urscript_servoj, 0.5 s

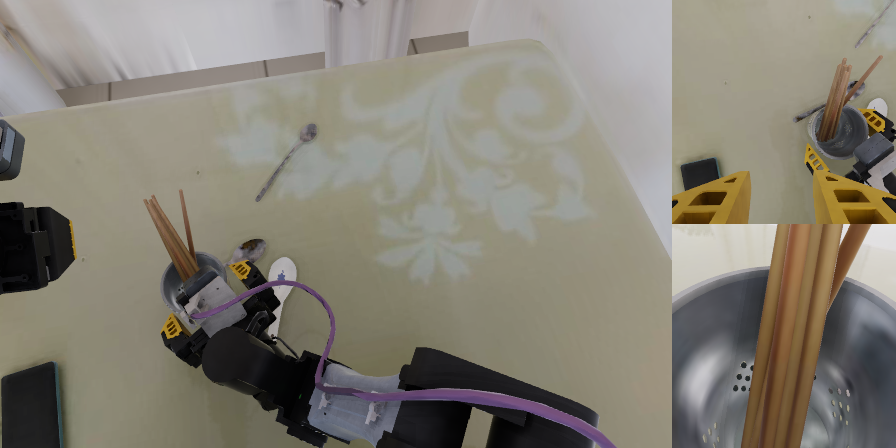R joints 63 117 49 44 24 9, 284 182 65, 75 56 -35, 61 -79 2, 92. L joints 13 78 98 -84 6 10, 277 274 303, 45 -1 -89, 1 -100 2, 28. Camera 97 19 698, 40 -4 -92, -9 -100 0
servoj([1.0957, 2.0378, 0.8639, 0.7730, 0.4251, 0.1564]) # right
rq_move(2) # right
servoj([0.2187, 1.3586, 1.7077, -1.4587, 0.1113, 0.1790]) # left
rq_move(179) # left

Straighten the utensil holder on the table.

servoj([1.0855, 2.0417, 0.8644, 0.7759, 0.3916, 0.1569]) # right
rq_move(30) # right
